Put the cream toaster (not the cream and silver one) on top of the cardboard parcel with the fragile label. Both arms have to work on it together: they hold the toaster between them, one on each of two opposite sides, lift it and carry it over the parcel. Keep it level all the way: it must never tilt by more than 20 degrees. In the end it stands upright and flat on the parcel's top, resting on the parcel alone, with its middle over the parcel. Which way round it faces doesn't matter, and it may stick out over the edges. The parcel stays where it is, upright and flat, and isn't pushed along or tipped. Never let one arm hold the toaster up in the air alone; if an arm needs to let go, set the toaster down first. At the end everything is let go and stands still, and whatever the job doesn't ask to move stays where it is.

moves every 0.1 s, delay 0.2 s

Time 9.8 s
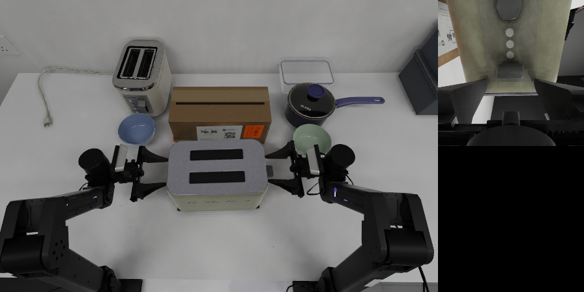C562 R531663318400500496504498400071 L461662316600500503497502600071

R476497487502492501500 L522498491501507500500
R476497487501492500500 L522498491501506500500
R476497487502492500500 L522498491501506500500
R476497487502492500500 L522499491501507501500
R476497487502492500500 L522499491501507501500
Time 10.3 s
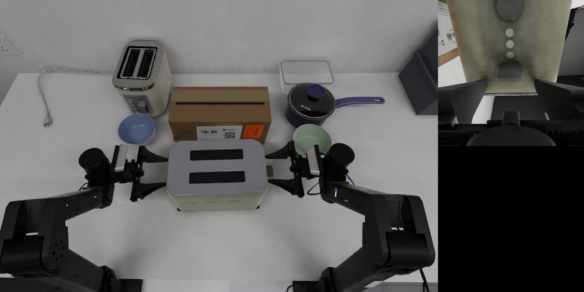C562 R531663318400499496504498400071 L461662316600500503497502600071

R476497487502492500500 L522498491502506500500
R476497487502492500500 L522498490501506500500
R476497487502491500500 L522498491501506500500
R476497487502492500500 L522498491501506500500
R476497487502492500500 L522498491501506500500
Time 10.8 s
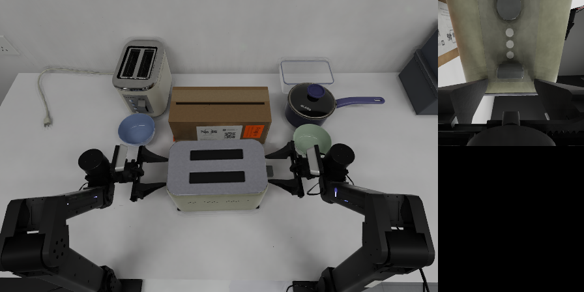C562 R531663318400499497503498400071 L461662316600500503497502600071

R472496485503491500500 L525498489502508500500
R470494483504490500500 L527496488504509500500
R470490484506490501500 L527491488506509500500
R470486484508490501500 L526487489507509500500
R471480484508490501500 L525481489507509500500
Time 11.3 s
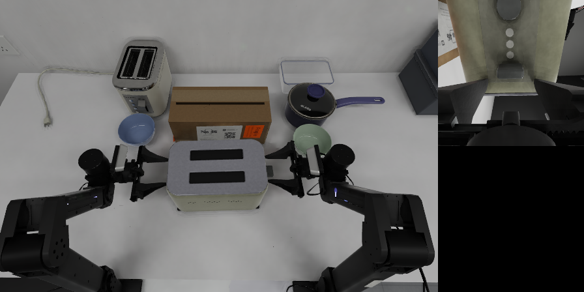C562 R531663318400499497503498400071 L461662316600500503497502600071

R472474485508490500500 L525476489507509500500
R473465485509489500500 L524467489508508500500
R472460485509489500500 L525462489509508500500
R472452484509490500500 L525454489508509500500
R471447483509490501500 L525449489508509500500
